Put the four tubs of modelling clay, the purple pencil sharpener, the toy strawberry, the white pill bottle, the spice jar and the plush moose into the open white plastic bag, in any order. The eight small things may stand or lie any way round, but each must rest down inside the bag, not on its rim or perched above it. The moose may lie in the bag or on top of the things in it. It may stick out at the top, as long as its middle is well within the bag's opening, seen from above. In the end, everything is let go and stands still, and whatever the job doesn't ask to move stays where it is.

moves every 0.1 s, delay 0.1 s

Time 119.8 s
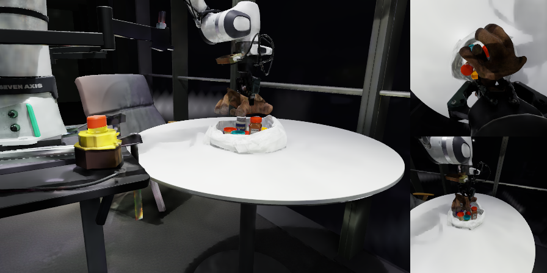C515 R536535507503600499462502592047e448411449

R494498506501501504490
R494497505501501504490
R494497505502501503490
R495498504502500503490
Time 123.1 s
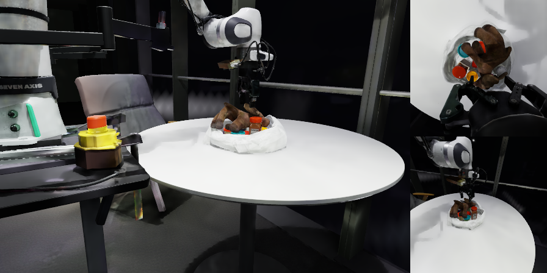C515 R537534512501600502472498596084e449413451

R489440492
R488465491
R488488490497500501500
R489502490497500501500
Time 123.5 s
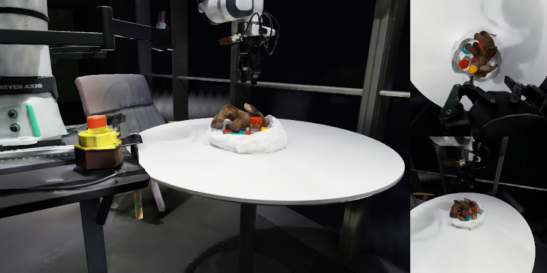C515 R537518513501600502472498596084e445406448

R492504492
R496500495
R500495497
R502493499
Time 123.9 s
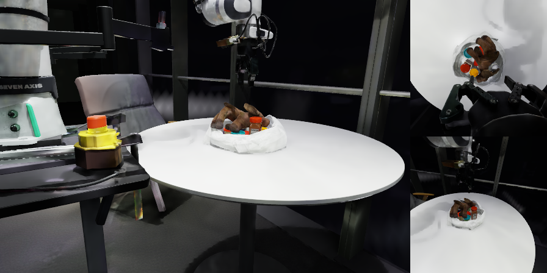C515 R534520511499600500472500596084e444405448

R502495500
R501498500
hold
R501502501
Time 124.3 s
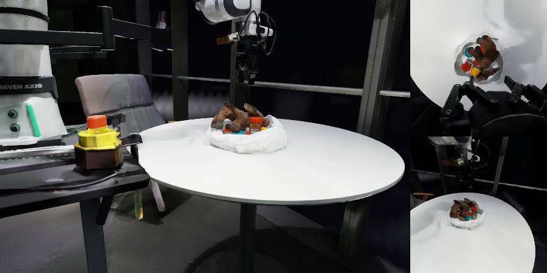C515 R534518510500600500472500596084e444404447

R501502501
R501502502
R501501502
R501501502
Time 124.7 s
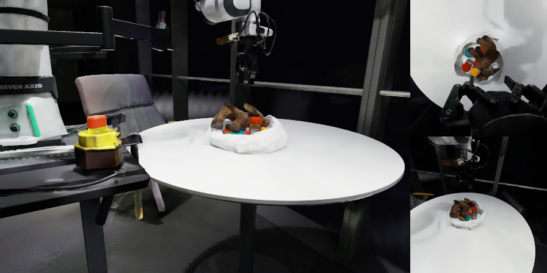C515 R534518510500600500472500596084e444404447

R502501501
R502501501
R502501501
R502501501
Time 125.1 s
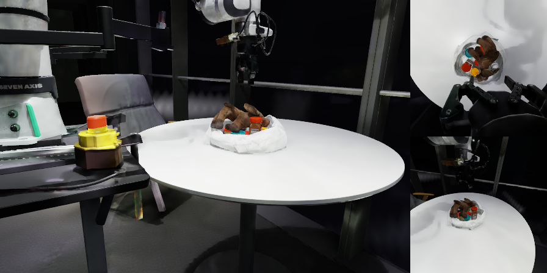C515 R534518510500600500472500596084e444404447

R502501501
R502501501
R502501501
R502501501
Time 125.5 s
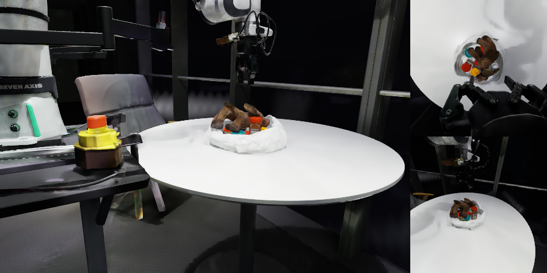C515 R534518510500600500472500596084e444404447

R502501501
R502501501
done
